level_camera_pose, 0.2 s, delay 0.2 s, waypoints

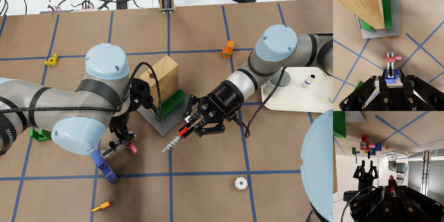R 20 604 213, -77 9 -63, 63 2 -77, 11. L -167 672 232, -13 99 -11, 63 0 -78, 42. Camera 809, -4 91 41, 100 4 0
R505651303423509437563502423011 L458668308487599489563500422042

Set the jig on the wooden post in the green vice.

R508653304421508439542580457000 L457672308486598488562499422042
